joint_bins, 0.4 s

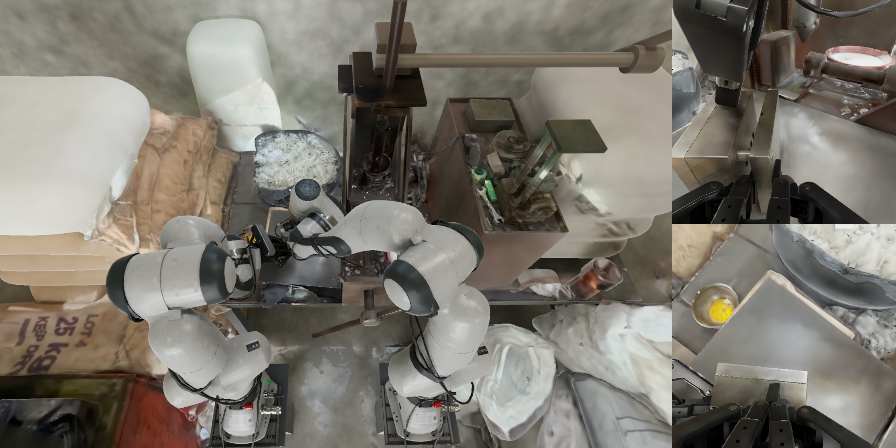R joints 13 11 24 -125 -14 153 16, 507 112 199, 28 16 -95, 52 -85 1, 1. L joints 24 3 -20 -155 -100 128 155, 451 136 139, 42 -76 -49, -88 -48 -2, 16. Camera -171 -8 1266, 54 -1 -84, -1 -100 0

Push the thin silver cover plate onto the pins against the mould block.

128 128 128 128 128 128 128 1 129 121 131 124 136 125 119 89
